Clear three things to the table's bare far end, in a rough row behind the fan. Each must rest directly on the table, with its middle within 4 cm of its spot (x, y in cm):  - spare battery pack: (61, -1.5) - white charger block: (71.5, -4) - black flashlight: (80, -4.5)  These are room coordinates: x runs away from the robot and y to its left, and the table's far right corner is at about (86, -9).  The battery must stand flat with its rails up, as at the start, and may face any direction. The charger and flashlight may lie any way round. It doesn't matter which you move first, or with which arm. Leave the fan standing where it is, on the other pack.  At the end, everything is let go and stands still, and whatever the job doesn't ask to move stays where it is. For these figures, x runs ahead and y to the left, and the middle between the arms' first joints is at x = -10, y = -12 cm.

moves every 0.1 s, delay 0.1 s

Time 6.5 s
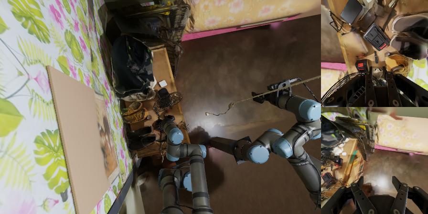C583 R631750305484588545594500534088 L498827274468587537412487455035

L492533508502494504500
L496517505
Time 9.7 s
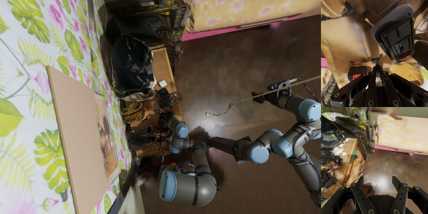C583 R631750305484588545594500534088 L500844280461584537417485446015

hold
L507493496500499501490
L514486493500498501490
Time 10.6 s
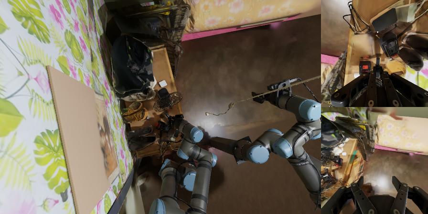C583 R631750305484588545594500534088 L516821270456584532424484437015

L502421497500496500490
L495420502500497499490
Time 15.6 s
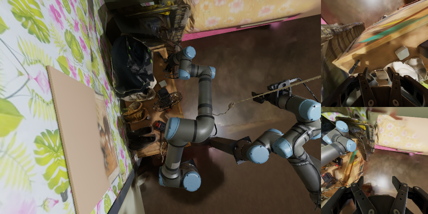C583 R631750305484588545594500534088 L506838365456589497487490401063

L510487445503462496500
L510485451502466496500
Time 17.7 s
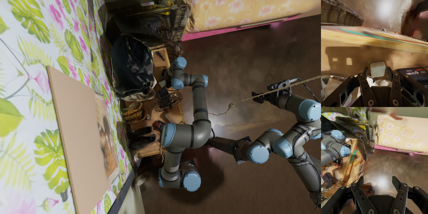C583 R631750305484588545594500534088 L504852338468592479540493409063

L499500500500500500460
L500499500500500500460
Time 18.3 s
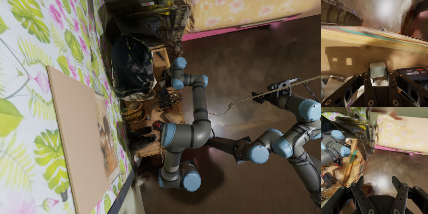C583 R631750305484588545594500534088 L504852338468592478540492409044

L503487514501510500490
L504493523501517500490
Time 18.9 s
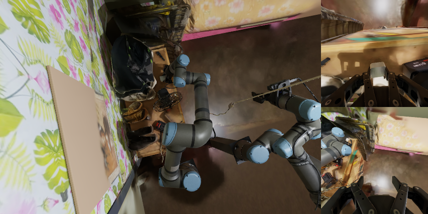C583 R631750305484588545594500534088 L505848349464593488513493401044

hold
hold
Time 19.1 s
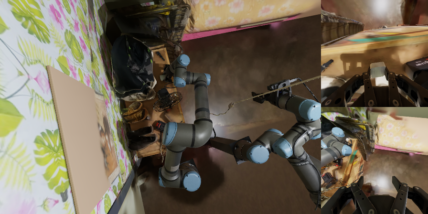C583 R631750305484588545594500534088 L505848349464593488513493401044

hold
hold
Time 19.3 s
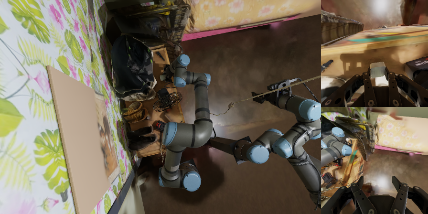C583 R631750305484588545594500534088 L505848349464592488513493401044

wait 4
L500500506500505500490
L500499513500510500490
L502497526500520500490
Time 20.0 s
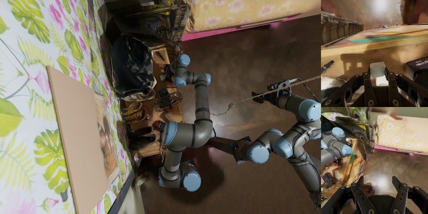C583 R631750305484588545594500534088 L505848350463592489510493401044

L503496533500526500490
L503493539500531500490
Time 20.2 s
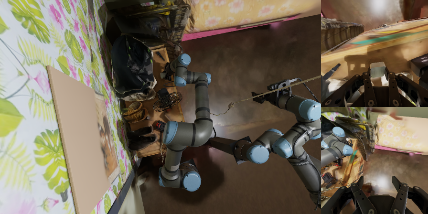C583 R631750305484588545594500534088 L505847355462592494497493400044

L503490540500532500490
L502494537500528500490
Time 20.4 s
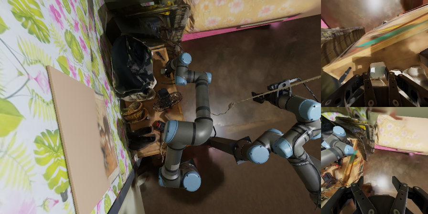C583 R631750305484588545594500534088 L506846362462592502477493403044

L502502532500524500490
L500513518500514500490
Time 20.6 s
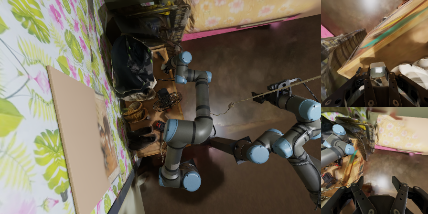C583 R631750305484588545594500534088 L507845370463592510457493410044

L499519508500507500490
L499518500
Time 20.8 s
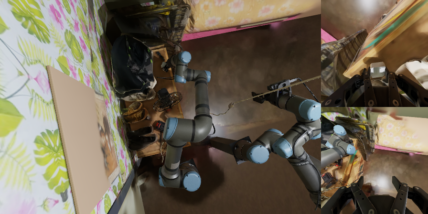C583 R631750305484588545594500534088 L507847372464592512452493413044

L499514499
L499507499
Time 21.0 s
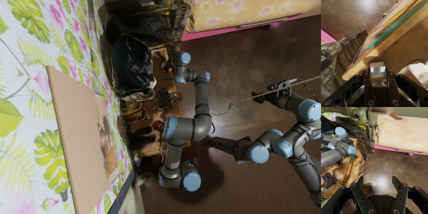C583 R631750305484588545594500534088 L507851372464592512451493413044

L499504499
L499501499500500500520
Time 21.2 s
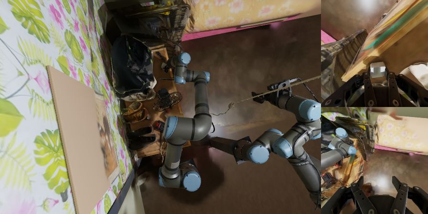C583 R631750305484588545594500534088 L507851372464592512451493413044

L499501499500500500520
L499501499500500500520
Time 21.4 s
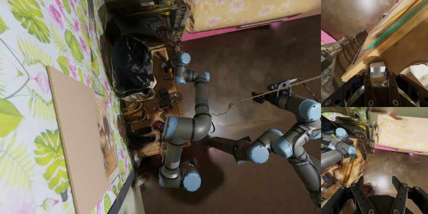C583 R631750305484588545594500534088 L507852372464592512451493413047

L499500500500499500514
hold
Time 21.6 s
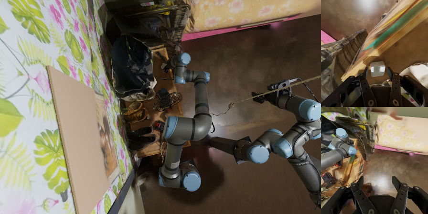C583 R631750305484588545594500534088 L507852372464592512451493413063

hold
hold
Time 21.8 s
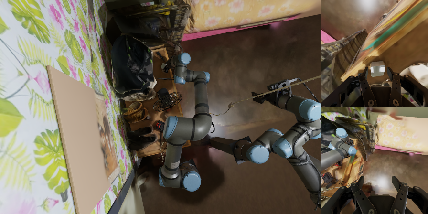C583 R631750305484588545594500534088 L507852372464592512452493413063

hold
L502490499
L504480498
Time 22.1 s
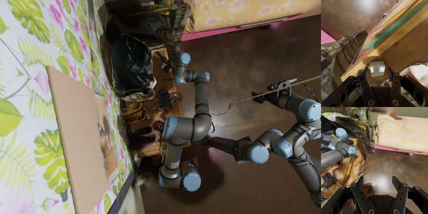C583 R631750305484588545594500534088 L507852372464592512452492413063

L506460488500501499500
L508448480500502498500
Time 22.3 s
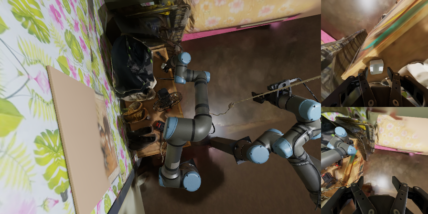C583 R631750305484588545594500534088 L508846371464592512452492413063

L507438464499503497500
L506438457499504497500
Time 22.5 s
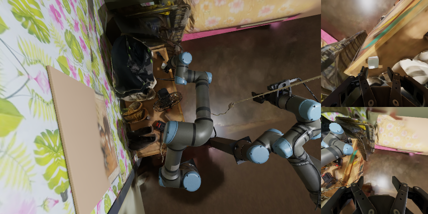C583 R631750305484588545594500534088 L509835365466593512451493413063

L506436450499504497500
L506437451499504497500
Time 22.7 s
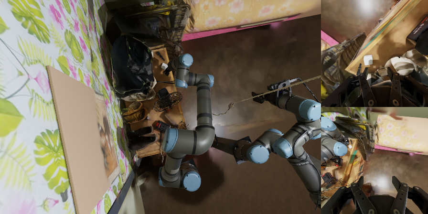C583 R631750305484588545594500534088 L509824356468594512448493415063

L506436451499503497500
L506436452499503497500
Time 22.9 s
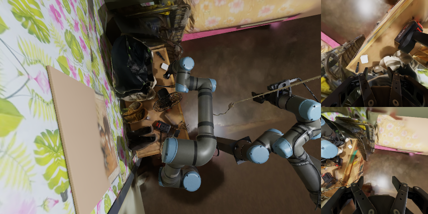C583 R631750305484588545594500534088 L510813347470595512446493416063

L506435452499503497500
L506435453499504497500
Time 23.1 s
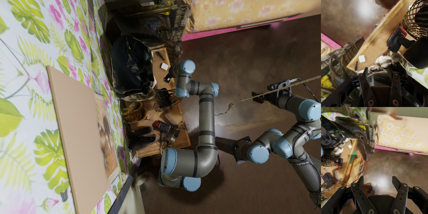C583 R631750305484588545594500534088 L511801339471595512445494417063

L505436452500504498507
L506438450500503498507
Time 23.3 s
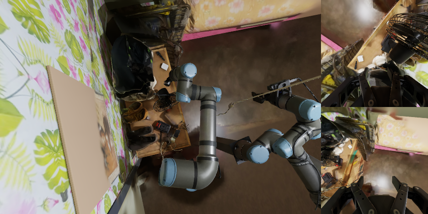C583 R631750305484588545594500534088 L511792332473596512443494418063

L510450442500503498510
L514461435500502498500
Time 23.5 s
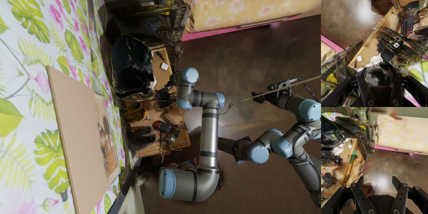C583 R631750305484588545594500534088 L512781323474596512442495419070

L518484428501502499507
L519499426
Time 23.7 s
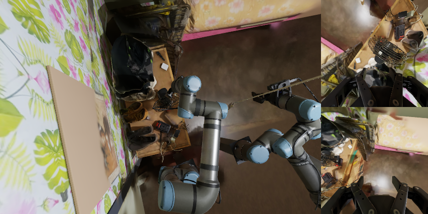C583 R631750305484588545594500534088 L515774307475596513440495420074

L515521427501498499507
L511531431501496499500
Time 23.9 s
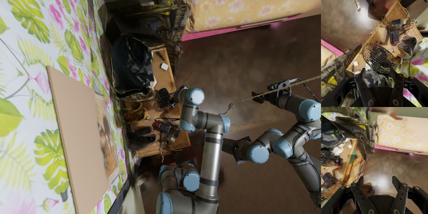C583 R631750305484588545594500534088 L518777294476596513440496420077

L501547439502494499507
L495554446502494500500
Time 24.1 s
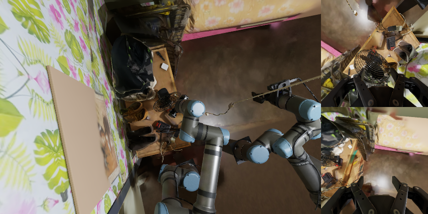C583 R631750305484588545594500534088 L519785282476596513443497418081

L485562454501492500500
L483564459501491500500
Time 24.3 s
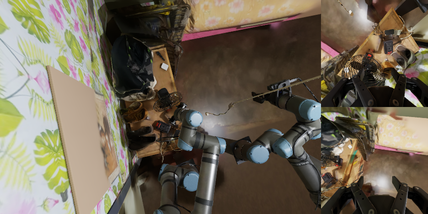C583 R631750305484588545594500534088 L517793275475596513446498416084

L480565461501490500500
L481564461501491500500
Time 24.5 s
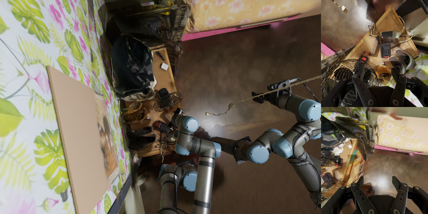C583 R631750305484588545594500534088 L513808266474596512453498412084

L484559465500492500500
L487553469500493500500
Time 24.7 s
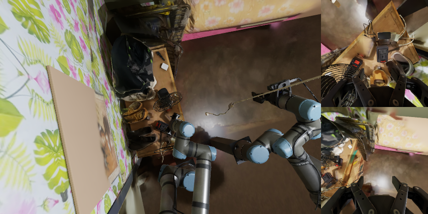C583 R631750305484588545594500534088 L510817261474596511456499410084

L491542481500496500500
L493534490
